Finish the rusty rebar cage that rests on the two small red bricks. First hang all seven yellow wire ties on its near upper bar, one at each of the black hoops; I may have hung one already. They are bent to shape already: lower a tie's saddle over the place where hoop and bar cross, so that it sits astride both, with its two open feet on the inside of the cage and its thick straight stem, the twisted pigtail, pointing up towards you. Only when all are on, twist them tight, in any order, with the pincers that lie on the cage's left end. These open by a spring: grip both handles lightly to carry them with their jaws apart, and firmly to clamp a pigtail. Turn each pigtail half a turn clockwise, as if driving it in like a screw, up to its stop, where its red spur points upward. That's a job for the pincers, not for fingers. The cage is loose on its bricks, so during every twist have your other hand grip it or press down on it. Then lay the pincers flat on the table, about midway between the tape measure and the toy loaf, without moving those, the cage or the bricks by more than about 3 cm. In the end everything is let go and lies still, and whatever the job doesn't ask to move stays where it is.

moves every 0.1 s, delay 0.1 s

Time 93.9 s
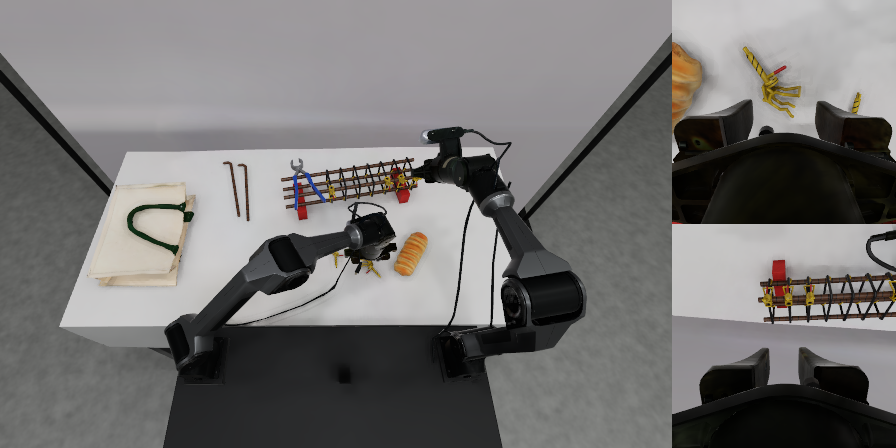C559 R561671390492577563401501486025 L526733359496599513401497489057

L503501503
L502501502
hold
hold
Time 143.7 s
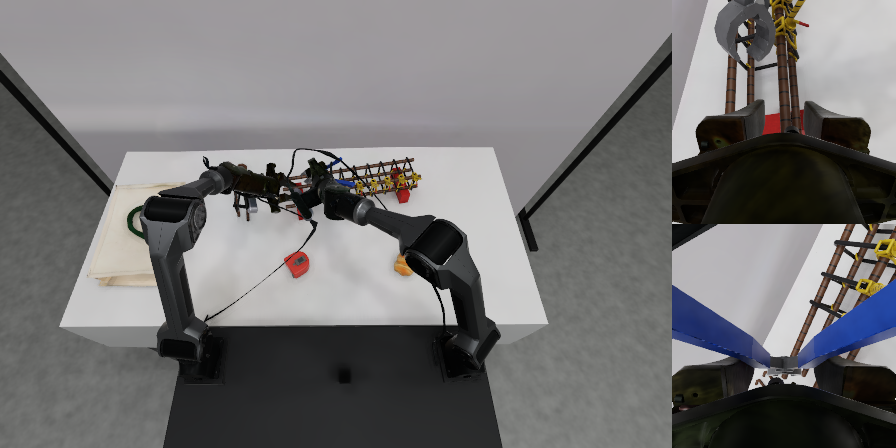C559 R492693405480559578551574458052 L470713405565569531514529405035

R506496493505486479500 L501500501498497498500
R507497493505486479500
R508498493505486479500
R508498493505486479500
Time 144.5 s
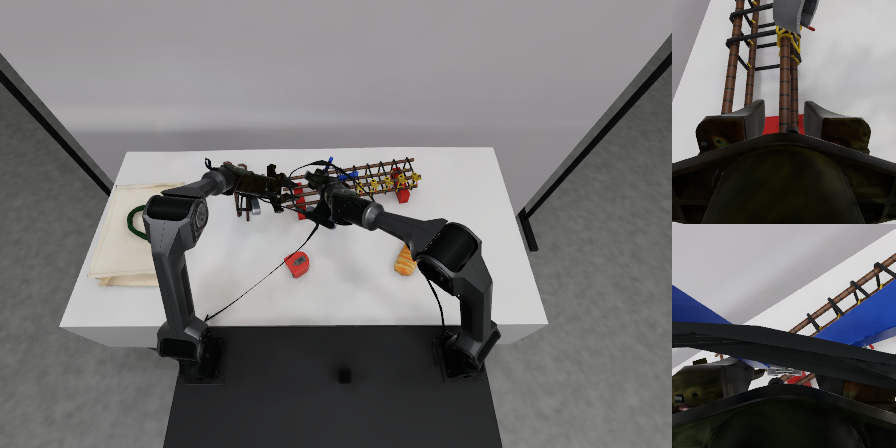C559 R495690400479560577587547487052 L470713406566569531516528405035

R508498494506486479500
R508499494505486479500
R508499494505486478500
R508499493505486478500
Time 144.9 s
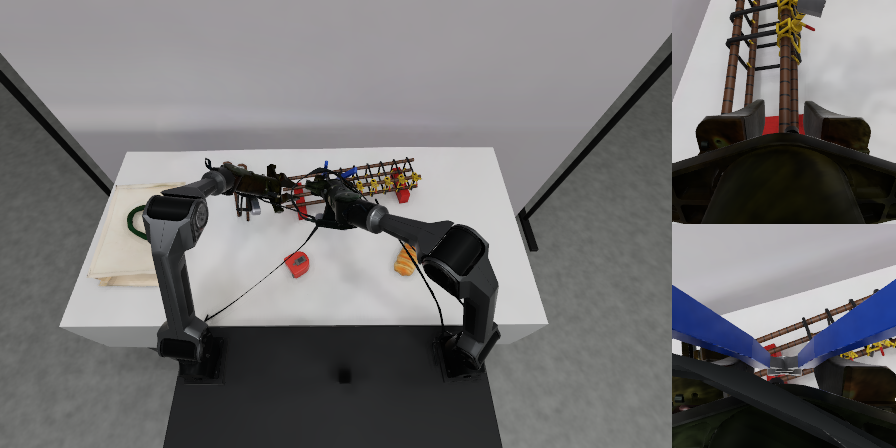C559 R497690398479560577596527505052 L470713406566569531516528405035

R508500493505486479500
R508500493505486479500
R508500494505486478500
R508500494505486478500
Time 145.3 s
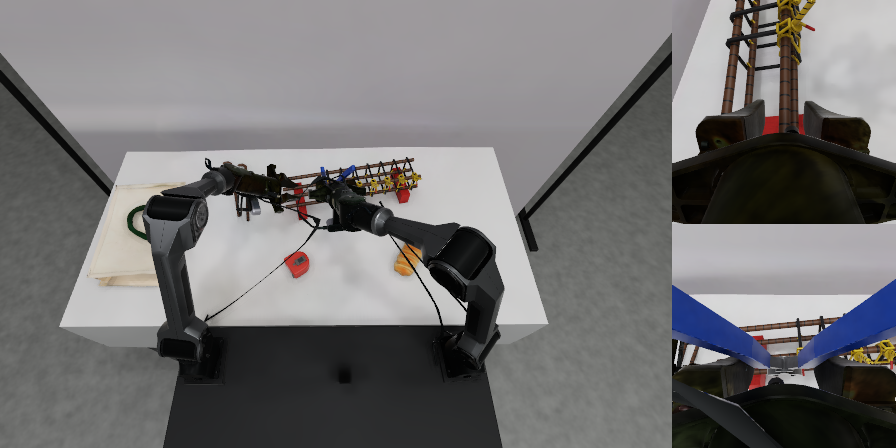C559 R499689395480561577597506522052 L470713406566569531516528405035

R508501494505486478500
R509501494504487479500
R507501496503491485500
R504503501502495491500
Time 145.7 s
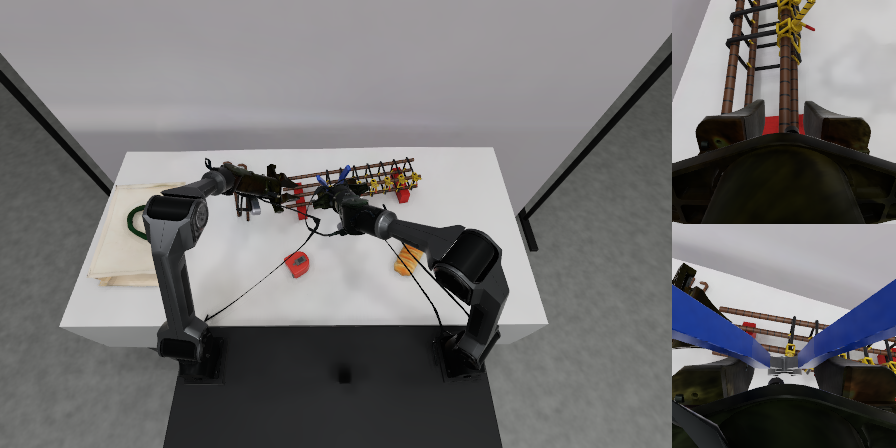C559 R500689393480561576592485536052 L470713406566569531516528405035

R502505504501499496500
R501507507
R500509508
R500509508
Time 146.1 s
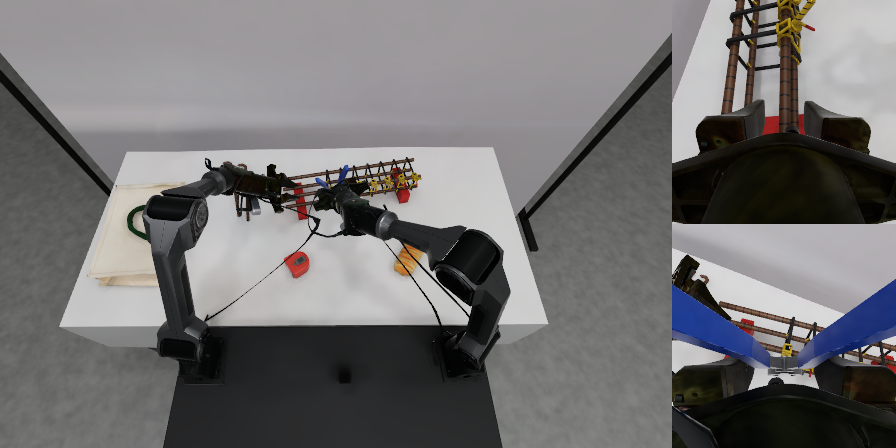C559 R500689393480561577591482538052 L470713406566569531516528405035

R501508507
R501505506
R501504505
R501504505
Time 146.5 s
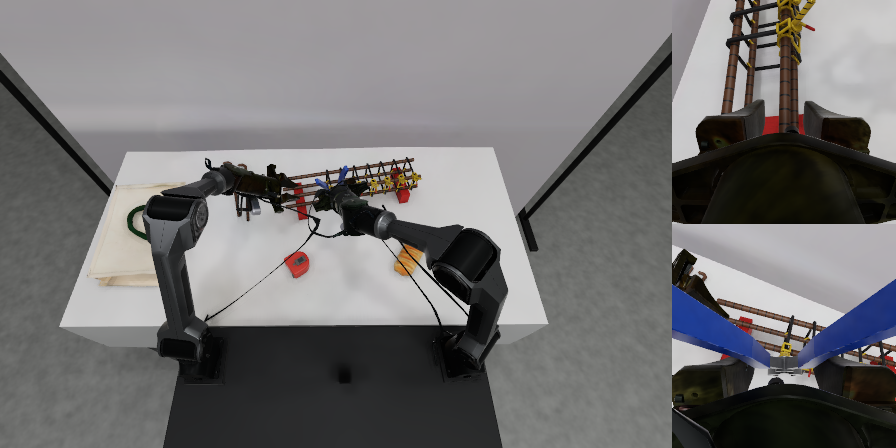C559 R500690394481561577591481538052 L470713406566569531516528405035

R501504505
R501504504
R501502503
hold
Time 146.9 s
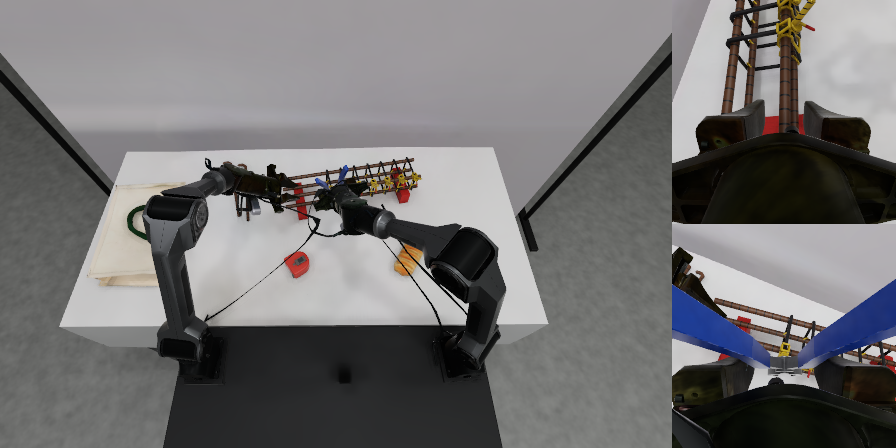C559 R501691395482561577591481537052 L470713406566569531516528405035

hold
hold
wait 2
R498501501 L500509503
R498502502 L500516505501501500500
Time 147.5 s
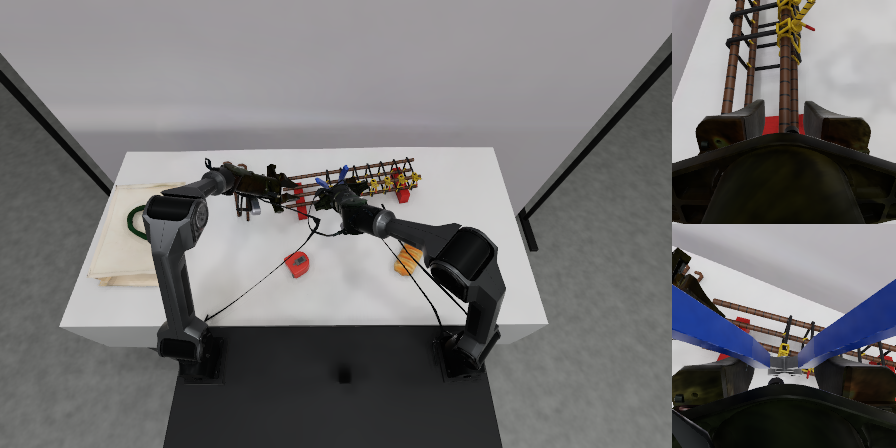C559 R501691395482561577591481537052 L470713406566569532517528405035

R498502502 L500517505
R498505505 L500518506
R498508508 L499516507
R499507507 L499512507
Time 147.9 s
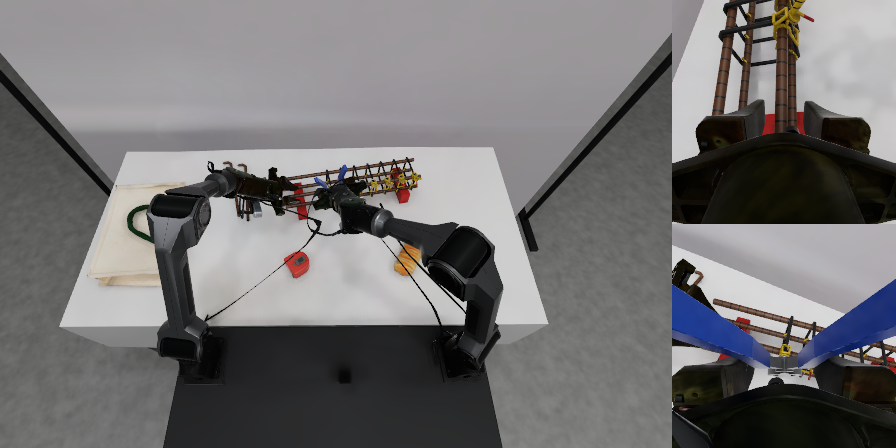C559 R500693396482561577591481537052 L471718406566569531516527405035

R499506506 L498508506
R499505506 L498505506
R498505506 L498504506
R499505506 L499505505
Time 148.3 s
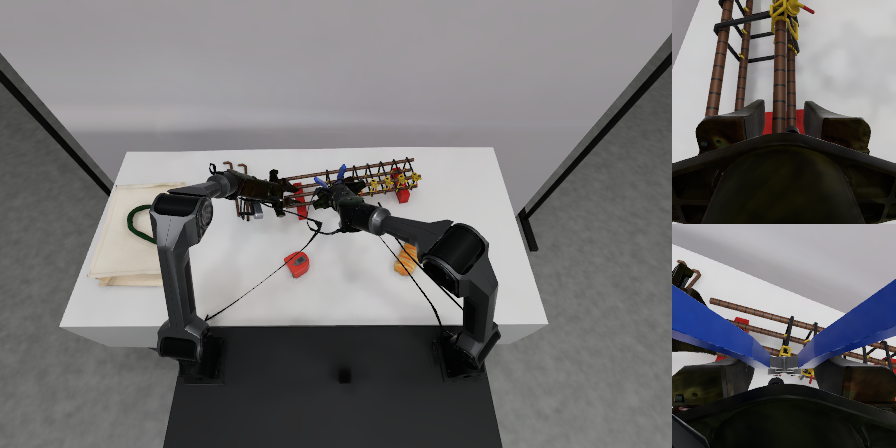C559 R500695398482561577591481537052 L471720407566569531516527405035

R499505506 L499504505
R499505506 L499503505
R499504505 L498502504
R500503503 L498502504501500501465
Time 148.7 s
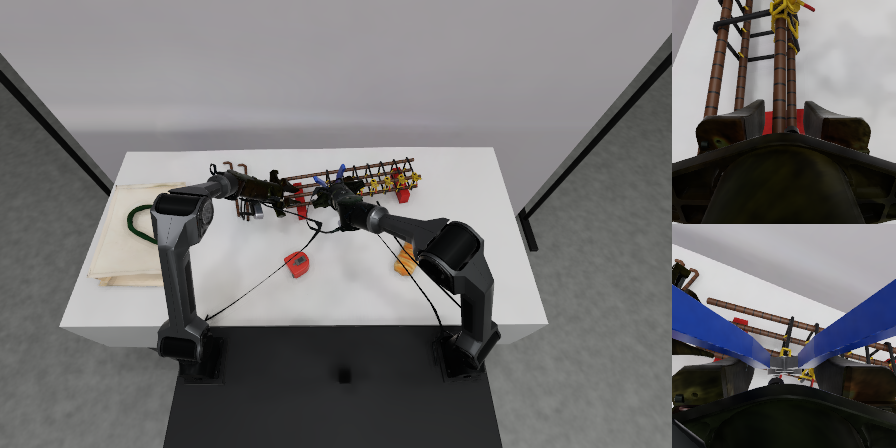C559 R499697400482562577591481537052 L471720407566569531516527405035

L498502504501500501465
L499501504501500500478
L499502501500501500489
L500502500500501500489
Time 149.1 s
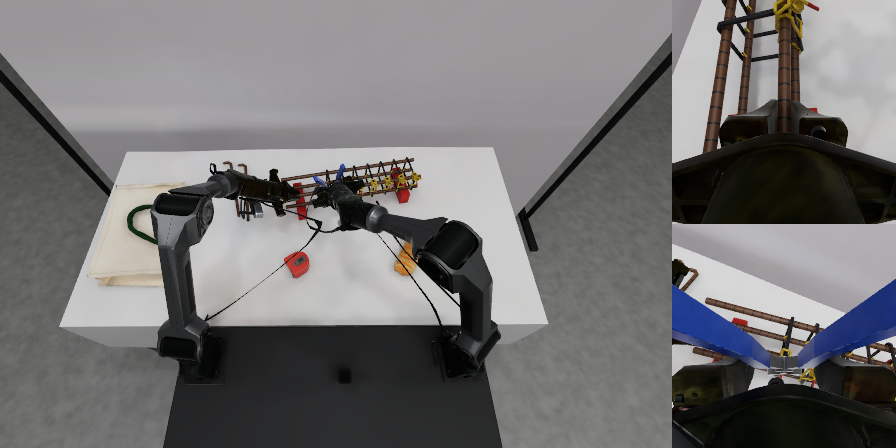C559 R499697401482561577591481537052 L471720408566568532516528405012

L500502501500500500488
hold
hold
R500500500500500500490
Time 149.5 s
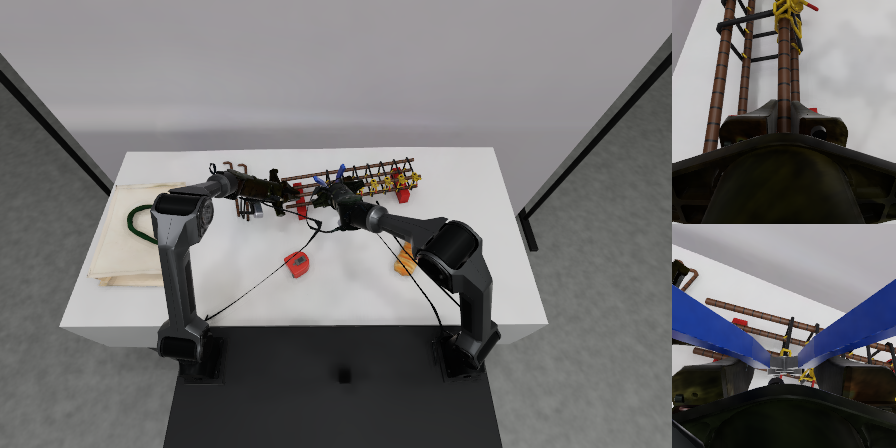C559 R499697401482561577591481537052 L471720408566568531516528405012

hold
R500500500500500500460
R500500500500500500460
R500500500500500500460
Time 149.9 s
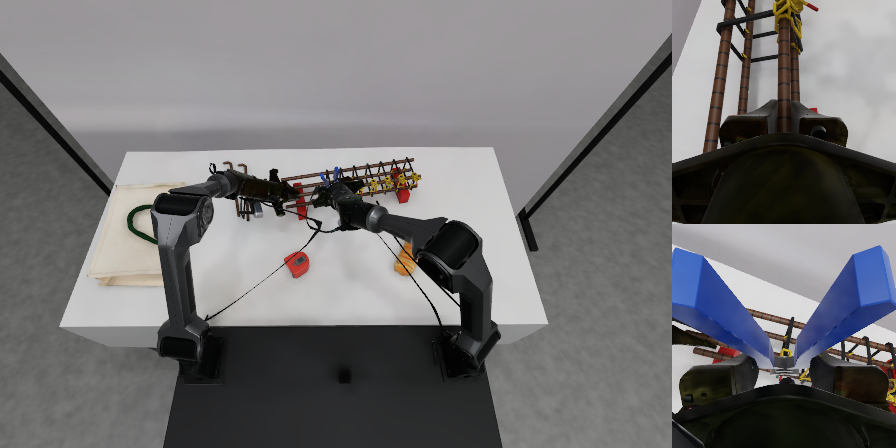C559 R499697401481561577591481537043 L471720408566568531516528405012

R500500500500500500460
R500500500500500500460
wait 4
R502500500499505506490
R505499501498511511490
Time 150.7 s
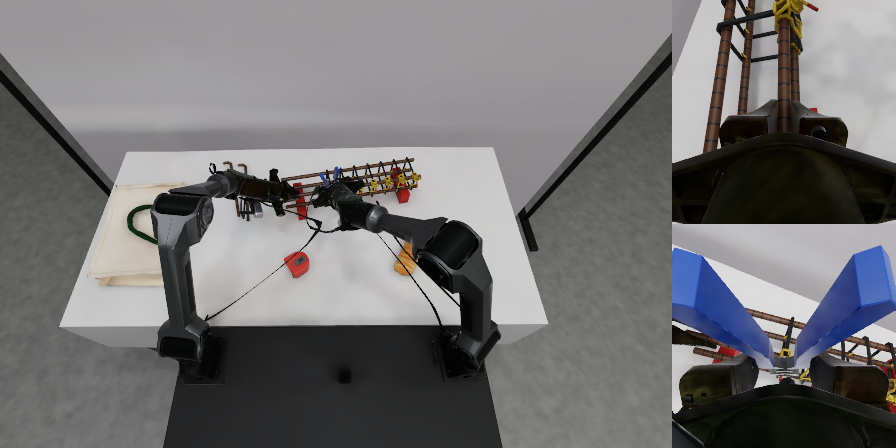C559 R499697401481561577591482536043 L471720408566568531515528405012

R506500502497515516490
R507500501496517518490
R507501501496518519490
R508501500496518519490
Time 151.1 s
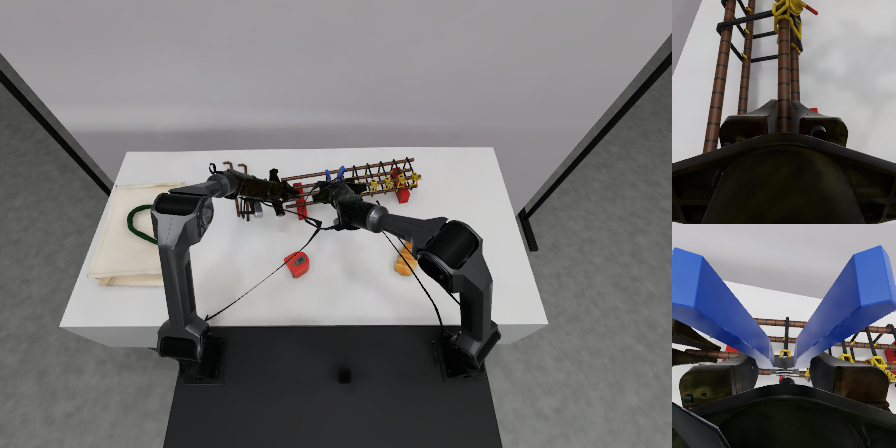C559 R501697402484561578598499521043 L471720408566568531515528405012

R508502500496519519490
R508502499495519519490
R509503499495519519490
R508503498495519520490
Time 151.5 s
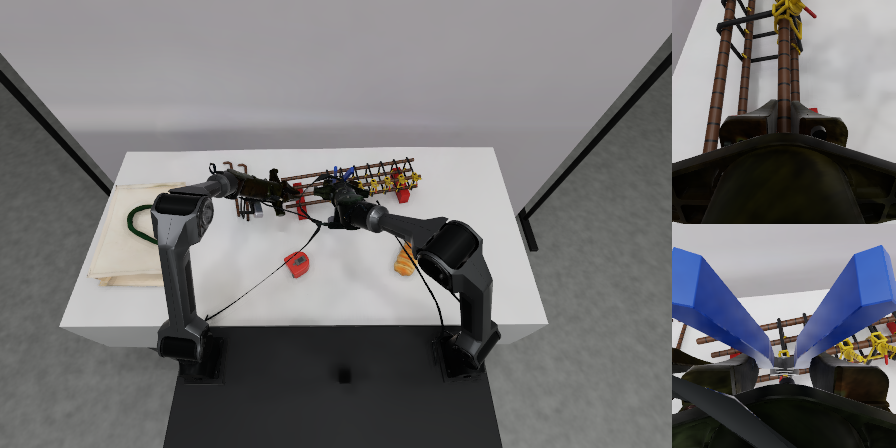C559 R504697402488561578598519501043 L471720408566568531515528405012

R508504498495519520490
R508504498495519520490
R508504497495519520490
R509505497495520520490
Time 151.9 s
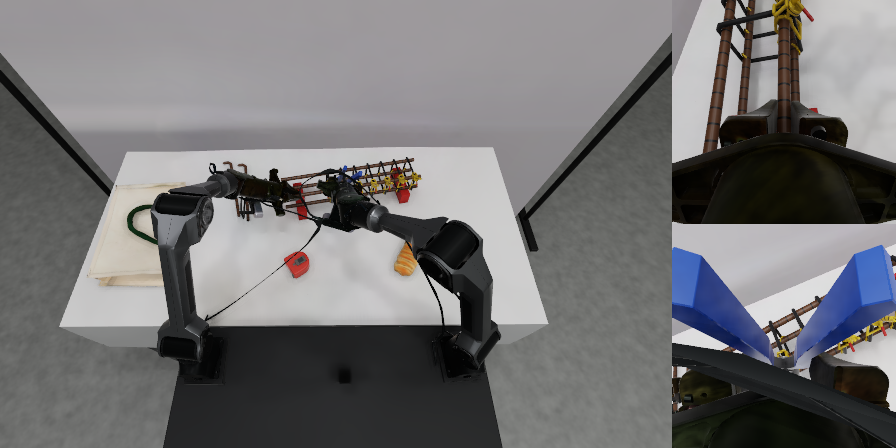C559 R506698402491562578592535483043 L471720408566568531515528405012

R508505496495520520490
R508506496495520519490
R508506496495519519490
R507506495496519519490
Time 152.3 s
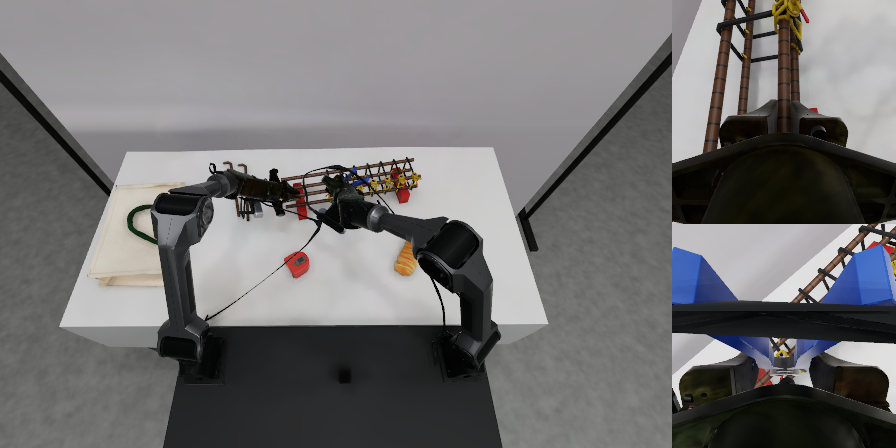C559 R508699401494564577576553462043 L471720408566568531515528405012

R506507495496519520490
R507507494495520520490
R506507494495519519490
R506507494495519519490
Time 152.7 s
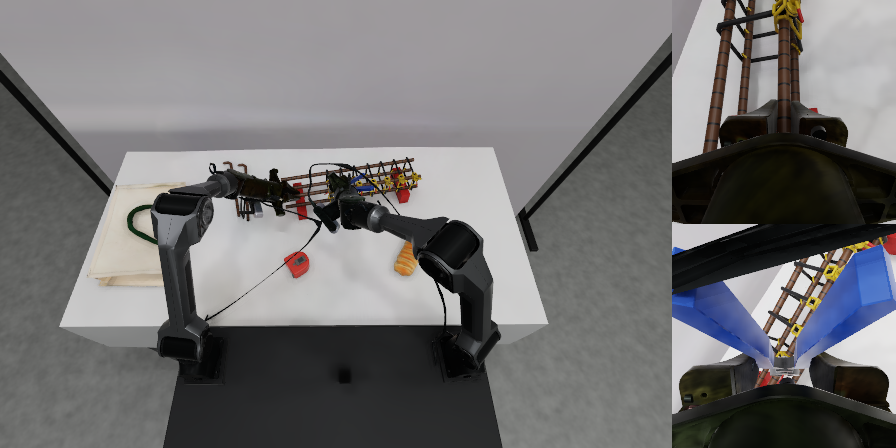C559 R510701399497566575554564446043 L471720408566568531515528405012

R505508494495519519490
R505508493495519519490
R504508493495519520490
R504508493495519520490
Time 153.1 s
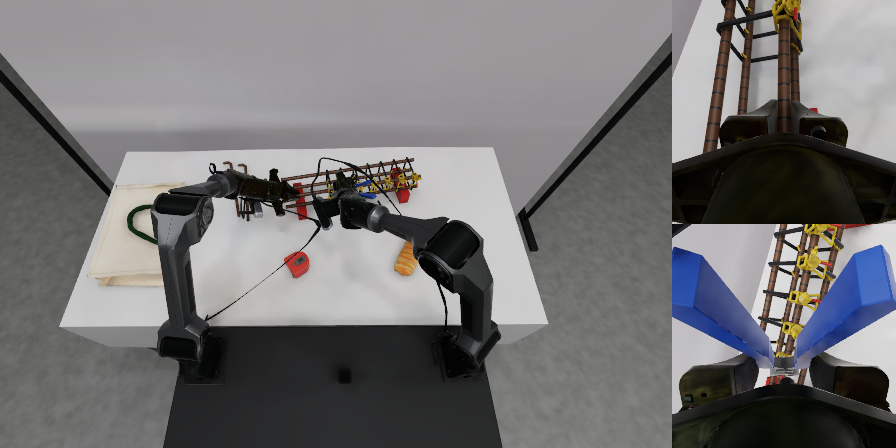C559 R511703398498568573529570435043 L471720408566568531515528405012

R503508493495519519490
R502508492495519519490
R502508492495519519490
R502508492495519520490
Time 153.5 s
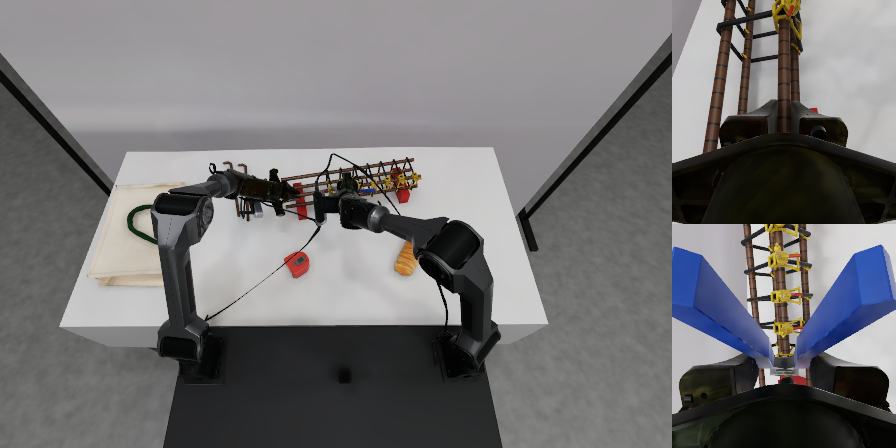C559 R512705396499571571501571429043 L471720408566568531515528405012

R501508492495519520490
R500508492495519519490
R500507492495519519490
R499507492495519519490
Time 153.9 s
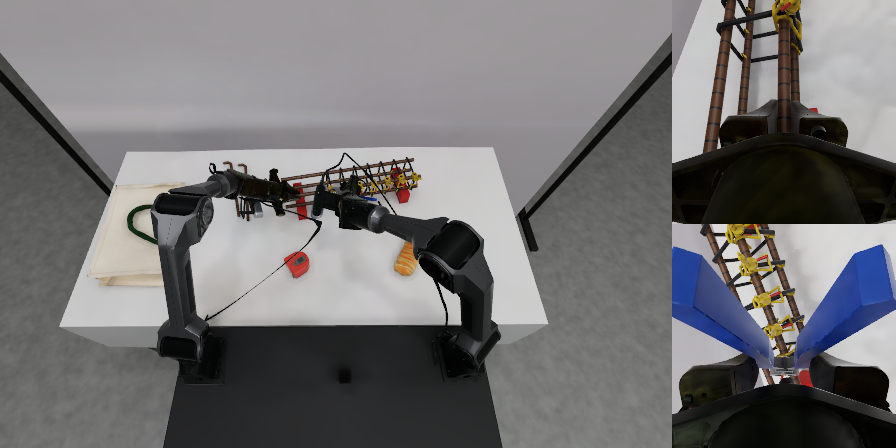C559 R511707394499573568473565429043 L471720408566568531515528405012

R498507492495519519490
R497507492495518519490
R497507492495518519490
R496506492495518520490
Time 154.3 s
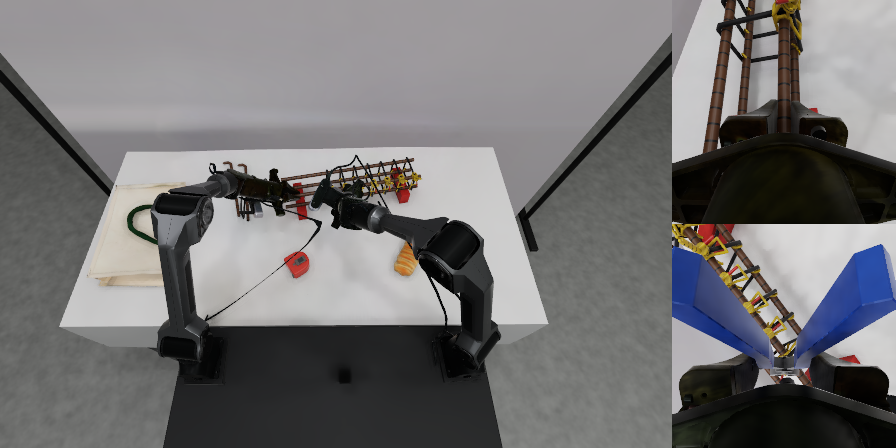C559 R510708392497576565447554435043 L471720408566568531515528405012

R496506493495518520490
R495506493495518520490
R495505493495518520490
R494505493495518520490
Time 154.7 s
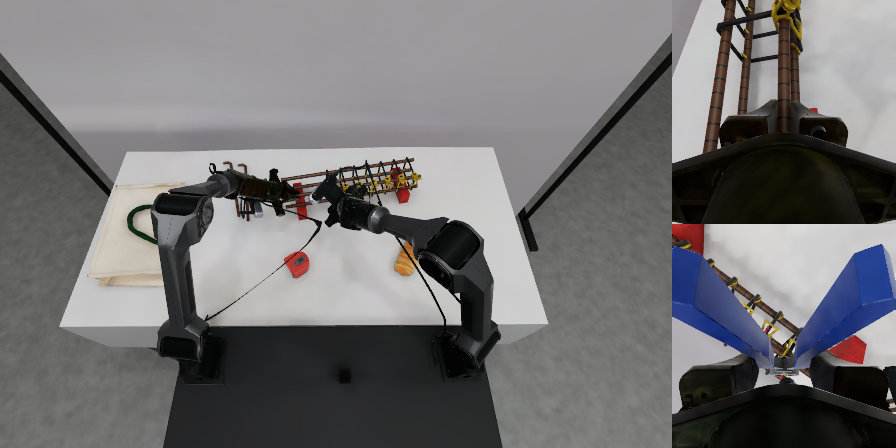C559 R508709391495577563425539446043 L471720408566568531515528405012

R494505493495518519490
R494504494495518519490
R493504494495518519490
R493504494495518520490
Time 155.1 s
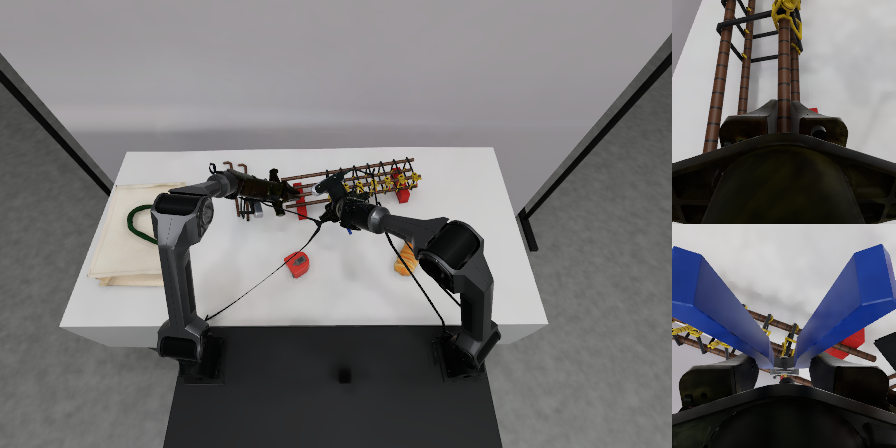C559 R506710389492578561410520462043 L471720408566568531515528405012

R492503494495518520490
R492503495495518519490
R494503495496512513490
R496503495497507508490
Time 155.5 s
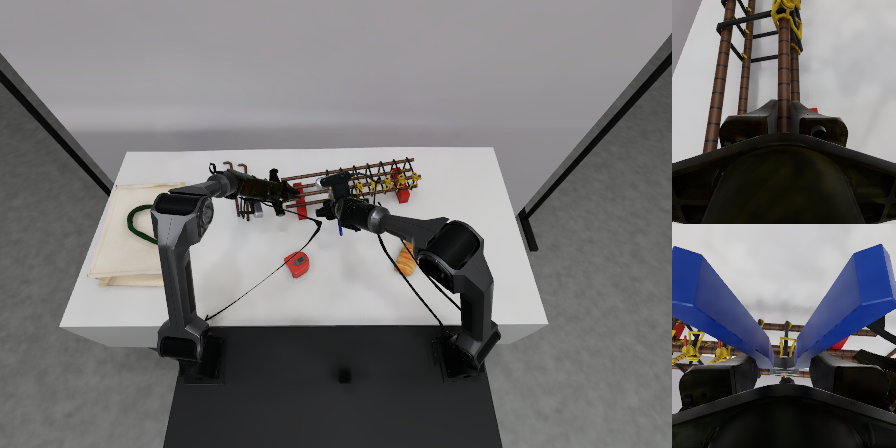C559 R504710389489579560402502479043 L471720408566568531515528405012

R498503496498503504490
R498503496498501502490
R498502496
R498503496
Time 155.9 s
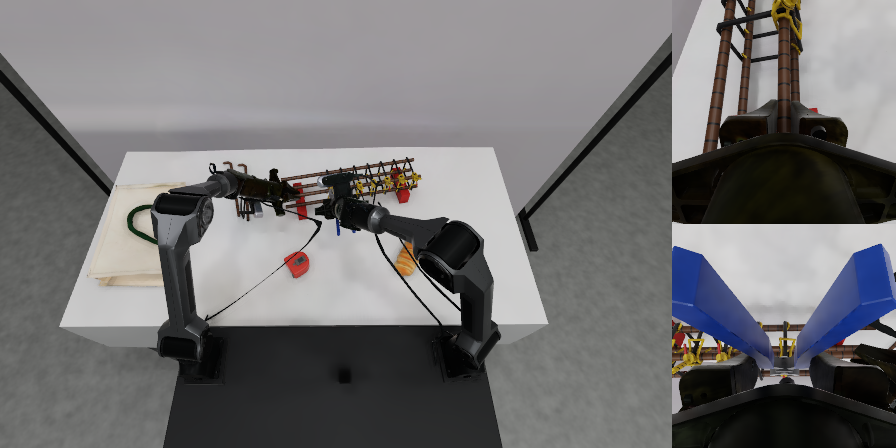C559 R504710389488579560402499481043 L471720408566568531515528405012

R499502497
R499501498
R499501498
R499501498
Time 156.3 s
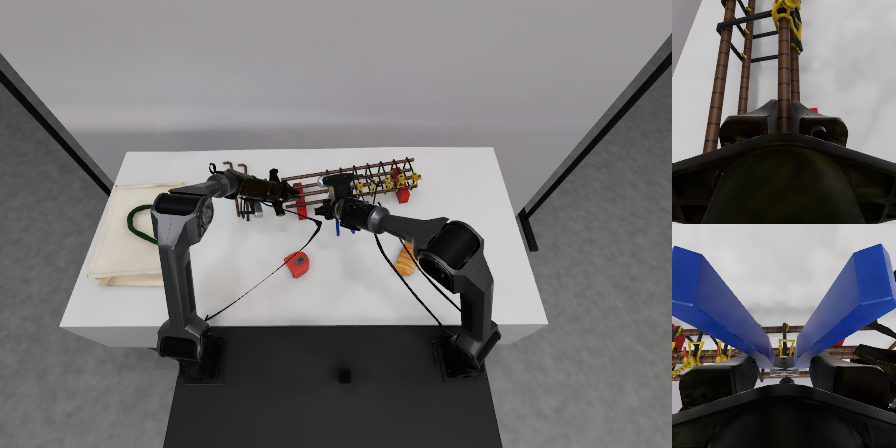C559 R503710388488579560402498482043 L471720408566568531515528405012

R499501498
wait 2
R500501499500500500514
R500501499500500500505
hold
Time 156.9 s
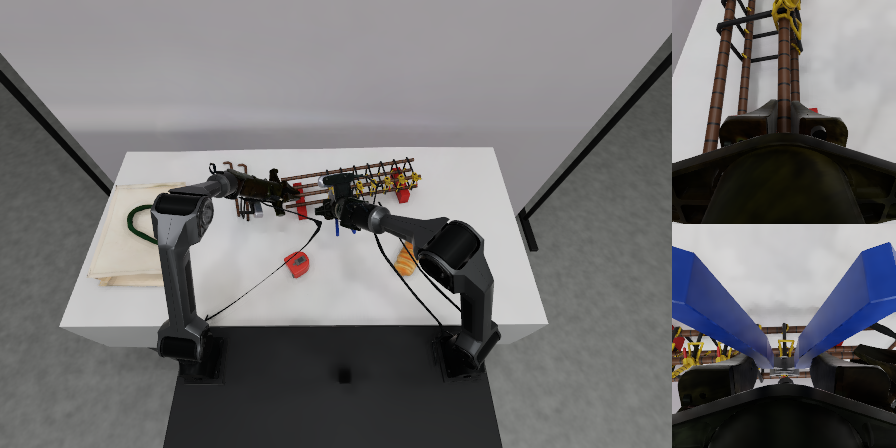C559 R504711388488580559402498482054 L471720408566568531515528405012

R500498502501500500493
R500497503501500500495
R499497502
R499497502
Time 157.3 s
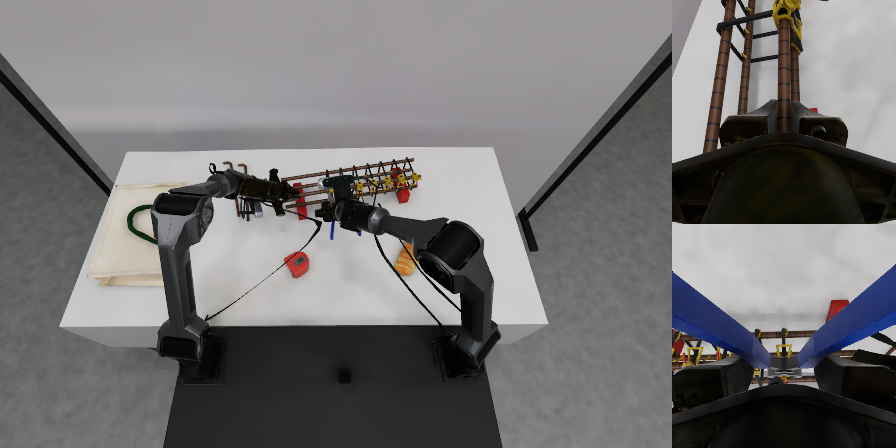C559 R503712387488580559402498482052 L471720408566568531515528405012

R500492498501500500506
R501488493
R504480485
R507473476
R506480481503483486500
R505489489505466471500
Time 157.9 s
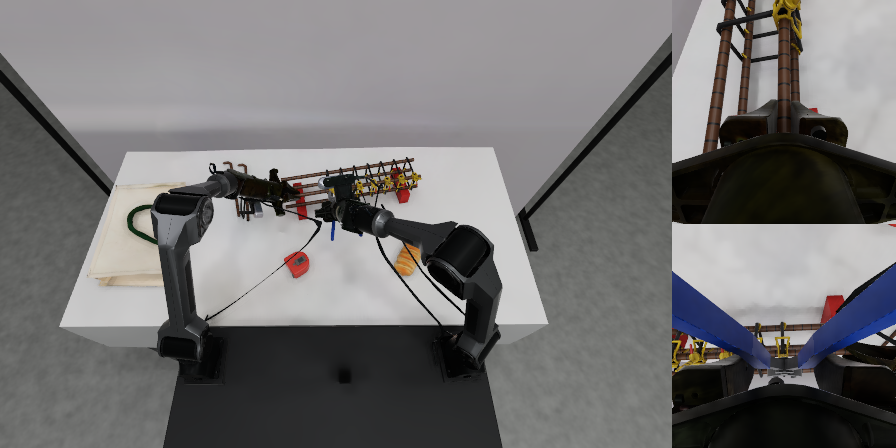C559 R504704382486579560402500478052 L471720408566568531515528405012

R504498495507452460500
R505500497508447457500
R504499498508446456500
R503499499509445456500
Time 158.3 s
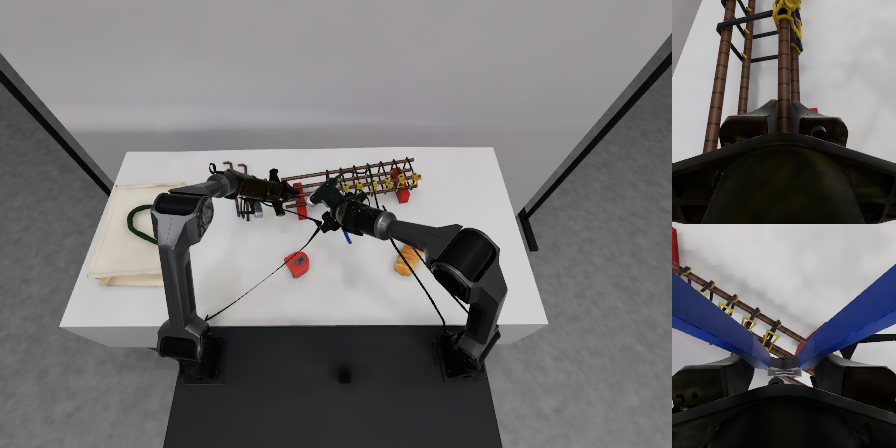C559 R505704381487580559439540432052 L471720408566568531515528405012

R504498500509446457500
R503497500509445457500
R503497500509446457500
R503497501509446457500
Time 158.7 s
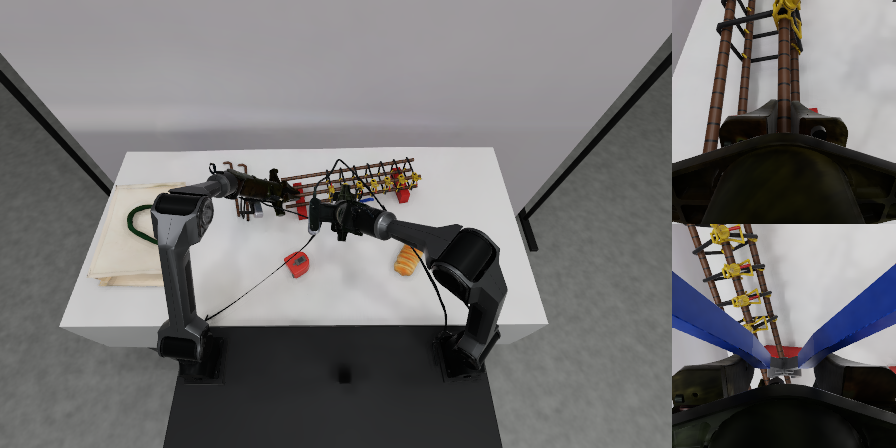C559 R506704382487580558514560421052 L471720408566568531515528405012

R503497501509446457500
R502497501509446457500
R502497501509445456500
R502497501509445456500
